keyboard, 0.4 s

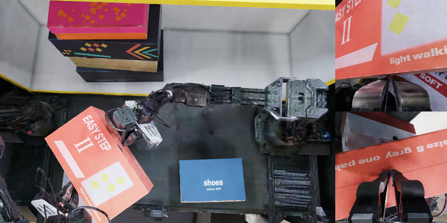R -126 748 60, -62 55 -56, 55 -20 -81, 0. L -267 743 -58, 19 63 75, 43 63 -64, 0. Camera 989, 0 98 20, 100 0 0

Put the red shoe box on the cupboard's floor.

R> d41 r4 w23 i2 q1 l3 L> d40 r4 w24 e1
